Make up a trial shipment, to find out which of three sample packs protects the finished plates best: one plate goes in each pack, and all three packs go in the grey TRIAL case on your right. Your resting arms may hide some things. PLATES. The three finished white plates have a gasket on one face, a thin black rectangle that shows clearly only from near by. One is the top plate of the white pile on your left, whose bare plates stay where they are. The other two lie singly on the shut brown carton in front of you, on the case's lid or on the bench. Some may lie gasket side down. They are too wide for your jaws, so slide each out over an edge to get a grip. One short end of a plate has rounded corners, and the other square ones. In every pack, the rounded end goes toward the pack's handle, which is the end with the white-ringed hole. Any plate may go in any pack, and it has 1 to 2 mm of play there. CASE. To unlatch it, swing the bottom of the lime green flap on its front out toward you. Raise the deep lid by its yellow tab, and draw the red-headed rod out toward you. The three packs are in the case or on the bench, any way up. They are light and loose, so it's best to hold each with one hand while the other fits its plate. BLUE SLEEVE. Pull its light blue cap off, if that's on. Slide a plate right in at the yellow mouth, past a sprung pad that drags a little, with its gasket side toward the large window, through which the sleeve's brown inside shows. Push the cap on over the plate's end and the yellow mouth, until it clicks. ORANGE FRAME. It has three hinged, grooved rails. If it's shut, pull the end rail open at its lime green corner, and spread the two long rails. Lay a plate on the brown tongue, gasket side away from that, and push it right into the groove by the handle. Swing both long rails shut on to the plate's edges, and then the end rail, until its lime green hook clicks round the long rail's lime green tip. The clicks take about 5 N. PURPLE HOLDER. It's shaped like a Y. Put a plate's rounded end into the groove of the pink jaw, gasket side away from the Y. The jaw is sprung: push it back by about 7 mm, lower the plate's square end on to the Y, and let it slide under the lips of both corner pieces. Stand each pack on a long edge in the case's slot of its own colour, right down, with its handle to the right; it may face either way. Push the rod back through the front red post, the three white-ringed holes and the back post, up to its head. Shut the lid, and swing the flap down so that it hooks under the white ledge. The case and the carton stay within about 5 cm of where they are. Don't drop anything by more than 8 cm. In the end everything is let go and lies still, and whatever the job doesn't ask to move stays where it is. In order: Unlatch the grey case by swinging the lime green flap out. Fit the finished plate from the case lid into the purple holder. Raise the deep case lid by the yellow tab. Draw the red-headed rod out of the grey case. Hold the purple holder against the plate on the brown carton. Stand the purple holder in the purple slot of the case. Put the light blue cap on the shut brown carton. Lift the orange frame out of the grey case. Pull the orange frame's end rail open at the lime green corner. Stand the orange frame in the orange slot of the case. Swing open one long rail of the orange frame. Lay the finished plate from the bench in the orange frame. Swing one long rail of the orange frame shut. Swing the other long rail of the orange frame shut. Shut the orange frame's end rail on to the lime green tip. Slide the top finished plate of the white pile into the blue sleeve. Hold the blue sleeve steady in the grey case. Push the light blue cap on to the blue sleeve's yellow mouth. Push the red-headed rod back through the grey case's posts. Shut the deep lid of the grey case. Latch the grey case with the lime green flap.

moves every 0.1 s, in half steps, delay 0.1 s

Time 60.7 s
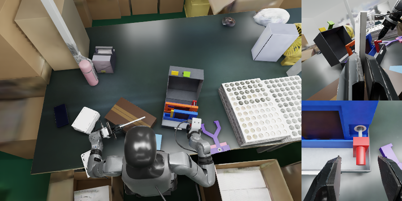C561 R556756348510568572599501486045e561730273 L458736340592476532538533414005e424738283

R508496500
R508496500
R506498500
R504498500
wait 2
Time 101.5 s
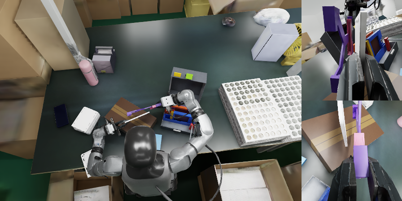C561 R502725364420559498471464589014e558704322 L464733346591480535541536416005e424737286

L503494528
L501496528498500500496
L505498522
L509500516
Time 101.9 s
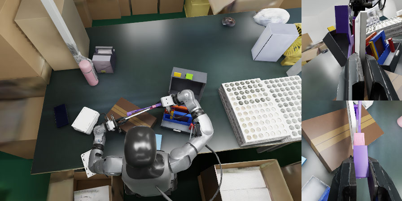C561 R502725364420559498471464589014e558704322 L464732350591479535541537416005e425737289

L512502511
L512502509
L516502507
L520500507
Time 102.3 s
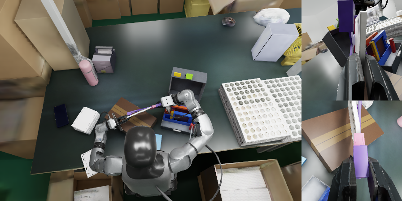C561 R502725364420559499472464589014e558704322 L466732352591479535541536416005e425738291

L520498507
L518498505
L516500505
L516500503
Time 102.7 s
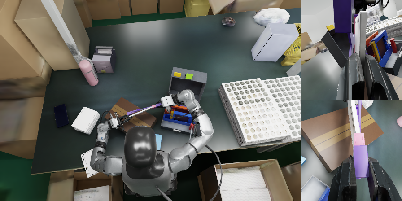C561 R502725364420559499472464589014e558704322 L469732353591480536541536416005e426738292

L518500505
R496500498 L516500503
R496500498 L510500502
L506500500
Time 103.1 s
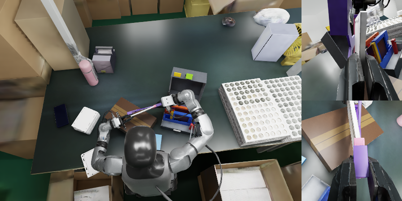C561 R502725364420560499472464589014e558704322 L471732354591479536541536416005e427739293

L504500500
L504500500
L504500500
hold
hold
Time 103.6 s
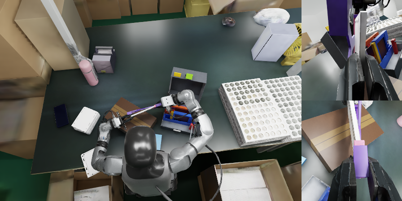C561 R502725364420559499472464589014e558704322 L472732354591479536541536416005e427739293

hold
L500498504498506500496
L498496508498510502496
L495494512498514504496
L495494512498514504496
L495494512498514504496
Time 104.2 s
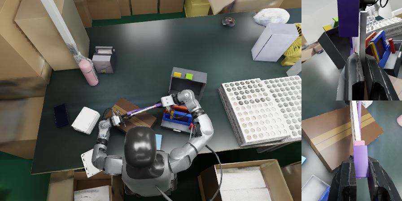C561 R502725364420560499472464589014e558704322 L471732356593482531535536414005e427738296

L494494510498514504496
L496496506498510502496
L498498502
L494498498
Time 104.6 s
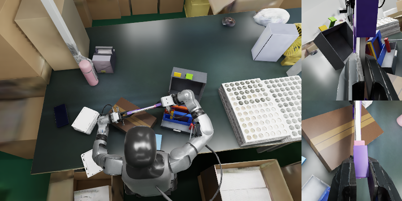C561 R502725364420560499472464589014e558704322 L471731357596484524529536411005e428736301

L488498495
L488498495
L484496495
L480496493500498498496
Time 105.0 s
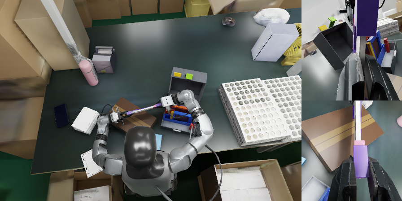C561 R501725364420559499472464589014e558704322 L470731357596484524528535411005e428736301

L482496495
L488498497
R504500502 L492498498
R504500502 L492498498
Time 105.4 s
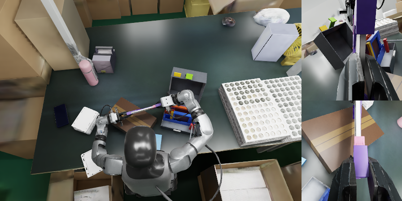C561 R501725364419559498471464589014e558704322 L469731356596484524529535411005e427736300

L492498498
L492498500
L494498500
L496498500
hold
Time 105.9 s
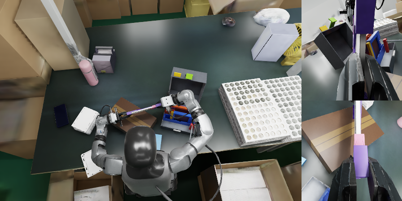C561 R501725364419559498471464589014e558704322 L468731356596483524529535411005e427736300

hold
R502502502498502498523
R500502502498502498523
R500500504500502500518
hold
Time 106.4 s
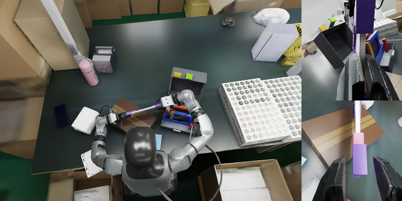C561 R501725364420559498471464589034e558704322 L468731356596484524528535411005e427736300

R500500502502504492500
R498502502505506486500
R500504500507510474500
R498508498510514466500
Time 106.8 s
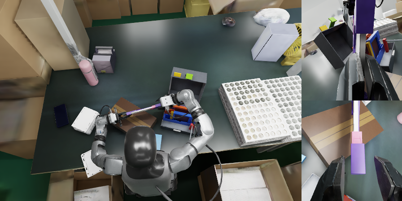C561 R502725365423564502472463589036e559702322 L468731356596484524529535411005e427736300

R500510498510516460500
R502512500510518458500
R504514502510518458500
R506514502510520458500
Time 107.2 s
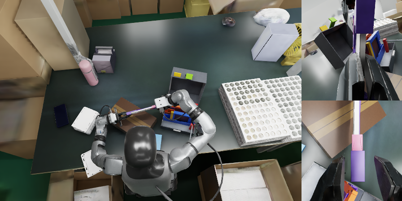C561 R501724365439578513471463588036e559696322 L468731356596484524529535411005e427736300

R508514502512520458500
R508514502512520458500
R508514504512520458500
R510514504512520458500
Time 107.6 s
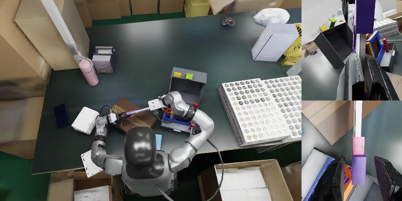C561 R502725365461589524471463588036e555690325 L468731356596484524529535411005e427736300

R512512505512520456500
R512510505512520456500
R516510507512522458500
R518510507512522460500
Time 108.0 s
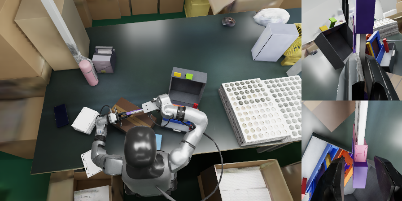C561 R502726364487593534469464588036e547685329 L468731356596484524529535411005e427736300

R514508507512518466500
R514506509511516470500
R512504509509514478500
R510502508507512484500
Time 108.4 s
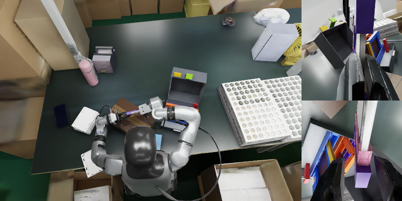C561 R503726364507592539470464588036e538681331 L468731356596484524529535411005e427736300

R508502506504508490500
R504500506504504494500
R504500506504502496464
R502498506504502498464
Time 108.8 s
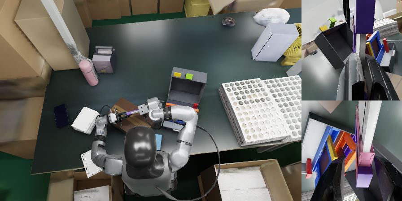C561 R504727365514591540471465589029e535680332 L468731356596484524529535411005e427736300

R500498506502502498479
R500500504500502498487e494490498
R500500502500500498487
R502502500500500500487
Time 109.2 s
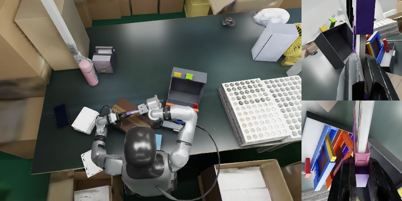C561 R504726365515590541471464589014e534679332 L468730356596483524529535411005e427736300

hold
hold
hold
L500502500500500500519
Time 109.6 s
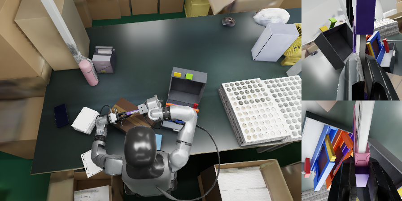C561 R504726366515590542471464589014e534679331 L468730356596483524529535411005e427736300

L500502500500500502519
L500502500500500502513
hold
L488504497
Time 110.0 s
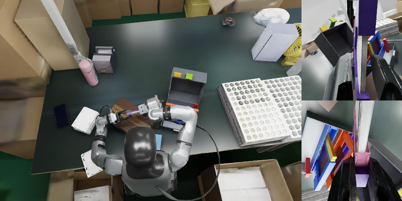C561 R504727365515590541471464589014e534679331 L468731356596484524529535411023e427736300

L476506495
L466504494
L464502494
L474502495
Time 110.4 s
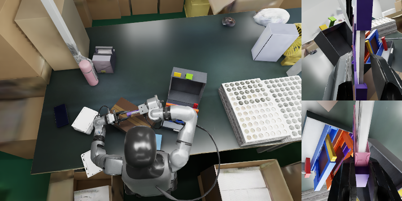C561 R504727365515590541471464589014e534679331 L464731355596484523528536411023e426735300

L472504495
L470506493
L464508492
L462508492
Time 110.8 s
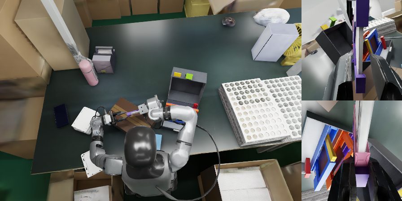C561 R504727365515590541471464589014e534679331 L460732354596484523528536411023e425734299

L472508495e488488499
L481508487498496506540e477482485
L489512477495496514540
L495512474495496514534
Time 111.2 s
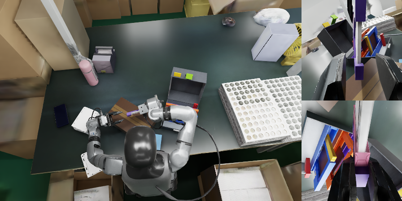C561 R504727365515590541471464589014e534678331 L455733352596487525528536411046e423732298

R502492508502504502490e500488494 L499512474495498516514
R505486516504506506490e504486494 L497514472495496518505
R509484522506508506490 L497516470495496520500
R511486523504508506490 L497514470495496520500
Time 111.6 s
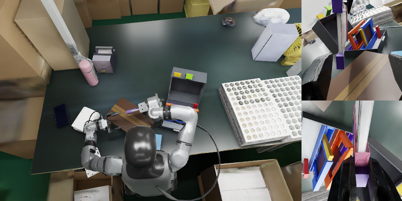C561 R504725367514589543475461589014e535677331 L454735347596497527526535410070e418730292

R507486520504504504490 L497508478497498516500
R511486521504506504490 L497506482499498512500
R515486519502506504490 L497506486498498510500
R519484521502508504490 L497508484497498512500e485472483
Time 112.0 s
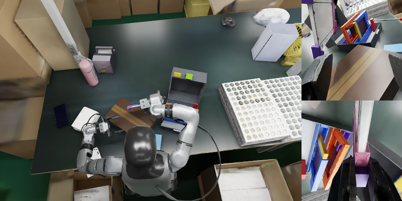C561 R506722371512589544480459589014e536676330 L454737343596506528524535410070e415726287

R519482523502508504490 L497508484497498514500e485472483
R519482523502508504490 L499510480497498512500
R519482525502508504490 L499510480498498510500
R521482525502508504490 L497508484499498512500
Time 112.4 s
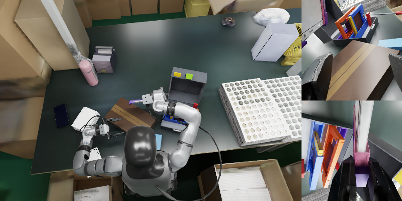C561 R509719374512589544486458589014e538676329 L454739340595514528521535409070e413722284

R519482523504506504490 L497508486497498512500
R525486519502506502490 L499508484497498512500
R527492515498506502490 L503508484499500512500
R529494515496508500490 L505508484499500512500
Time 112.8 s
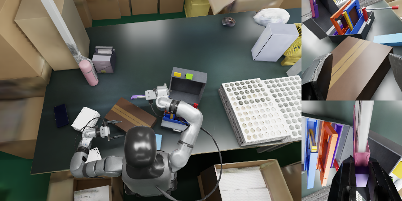C561 R513717378511589544491457590014e540675328 L455740336594520527519535408070e412718281

R531496515494508500490 L505508484499502512500
R533498514494508500490 L503508482497502514500
R535496514496508500490 L503508482499500514500
R536498512496508500490 L503510482499500514500
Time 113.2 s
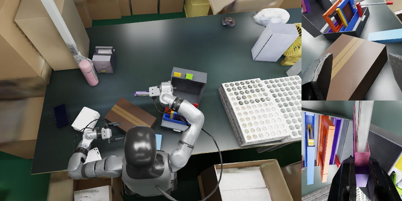C561 R518716380512591541497459591014e541675328 L456741333593527525514535408070e411715280

R532500511494506500490 L503508486500500510500
R532506507492506500490 L505508488500502510500
R534510506492506498490 L507510486500504510500
R538514504492508498490 L509510484499504512500
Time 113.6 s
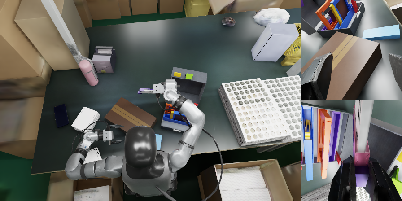C561 R523715382512592538501462593014e542676327 L457742330592533523511536407070e410711279

R538514502492508498490 L509512484499504512500
R536514502490506498490 L509512484499504512500
R536514502490506498490 L511512486499504512500
R536514502490506498490 L509512484499504512500
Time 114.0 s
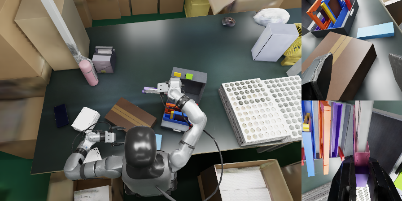C561 R529717382514593533505466594014e544676327 L460743327590538520505536407070e409709278

R536512502492506498490e500496498 L509510486499504512500
R536516500490506498490e500496498 L511510488500504510500
R532518497490506500490 L512510491502504510500
R532520497490506500490 L513512489502504510500
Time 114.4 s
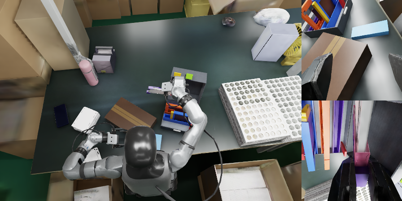C561 R535719382516595528508470595014e544677327 L462744325589543517499537407070e409706279

R532522495490506500490 L513512489502506510500
R534524494490506500490 L513512489500506510500
R532522493490506500490 L512512491500506510500
R530522493488504497490 L513514489500506510500
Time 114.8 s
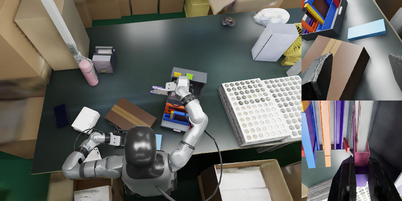C561 R540721382517596524511474596014e545678327 L465745323587547513493538408070e409706279

R530522493488504497490 L513514489500506510500
R530522493490504498490 L513514489500506510500
R528524491490504498490 L512512491500506510500
R530524491490504498490 L512512493500506508500
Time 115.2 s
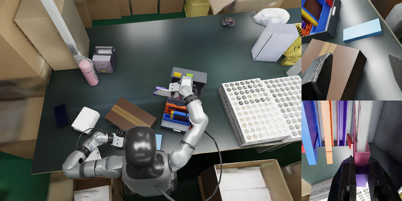C561 R545725382517597518514479597014e546680327 L468746322585552510487539409070e409706280

R532524491490506498490 L512514493500506508500
R532524491490506498490e498502502 L512514491500508508500
R532524491490506498490e498502502 L513514489500508510500
R531526489490504500490 L513514489500508508500
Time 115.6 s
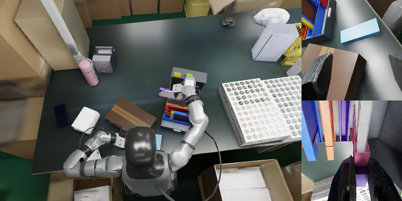C561 R551728380520597513517483597014e547681328 L471747321583555506480540411070e409707281

R526522493492502500490 L513514489500506508500
R526526491490504498490 L514514491500508508500
R529526489490506498490 L516514493502508510500
R527526489490504498490 L516516493502510510500
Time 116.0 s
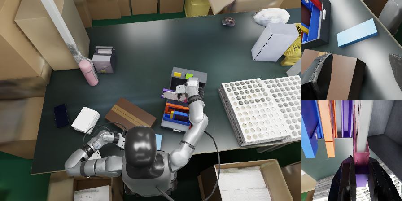C561 R555731380520597509519487597014e547683328 L474748320581558503474542413070e410710283

R527526489490504498490 L516518491502510510500
R527526489490504498490 L516516491502510510500
R527526489490504498490 L514516491502510510500
R527526487490504500490 L518516493503512512500
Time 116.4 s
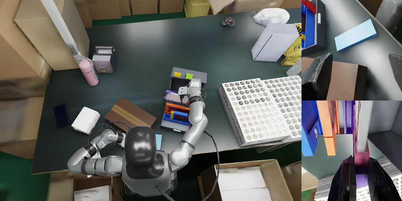C561 R559735378521598505521491597014e547686329 L478749319578562499465543417070e411714286

R527526489490504500490 L524518493503516514500
R527524489490504500490 L526520495505518516500
R522518491492502498490 L520520493503514514500
R514508495 L518522495503514516500
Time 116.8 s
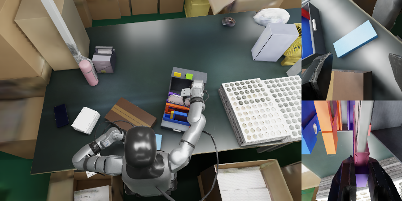C561 R564739377521598500523495597014e546690330 L483750319574567495454544423070e413719292

R506506494 L522522497505518516500
R502506494 L526520499507520516500
R504506494 L516518497503514512500
R506504494 L514520499505512514500
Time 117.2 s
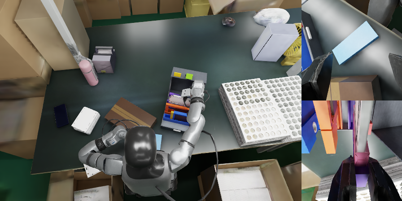C561 R564740377522598499523496597014e546691331 L488752319567573490442544432070e417724299

R506502494 L518520503507516516500
R502504496 L522520507509520518500
R502502496 L522522507509522520500
L522524507511522521500
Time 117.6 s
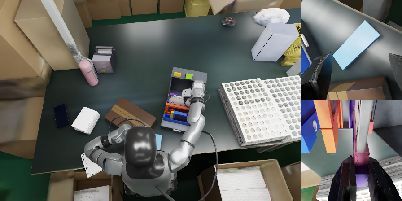C561 R565740376522598498523497597014e546691331 L492754319560579486430542442070e422726306

L518522507509518518500
L516524511509520520500
L517522513511522521500
L516518511511520517500
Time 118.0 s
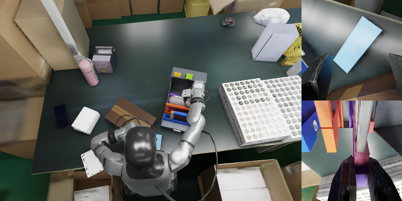C561 R565740376522597498523497597014e546691331 L496757320548586484419537455070e429726314

L514520511511520519500e532478537
L513518515511522519500e534472540
Re494490502 L513518513509520516500
Re494490502 L514518507505518514500
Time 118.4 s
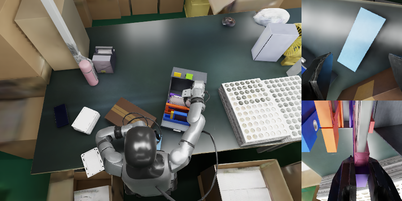C561 R565741376522597497523497597014e546691331 L498759323536592486410531470070e436722321

L512516511507518516500
L511514515511518517500e537472528
L507512512509514512500e525470523
L506512508506512510500
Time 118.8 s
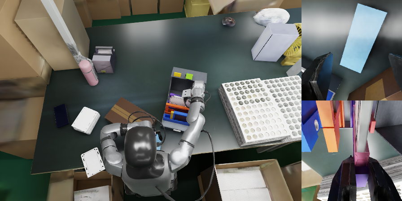C561 R565741376522598497523498597014e545690331 L500761324526596487404523483070e442720325

L508512504504512510500
L512510509506514510500
L510508510508512510500
L507508512508510508500e523474513
